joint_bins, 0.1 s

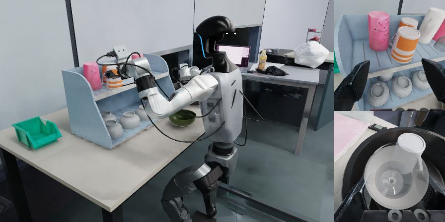R joints -38 -47 1 9 78 35 -78, 352 -377 121, 43 -74 -53, -84 -54 7, 55. L joints -43 71 26 -11 -99 75 16, 345 208 301, 89 -36 -27, -34 -93 10, 77. Camera -343 922 528, 49 -78 -37, -85 -53 0

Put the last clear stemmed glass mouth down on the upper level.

138 127 134 113 116 122 128 112 125 132 124 135 129 129 108 232
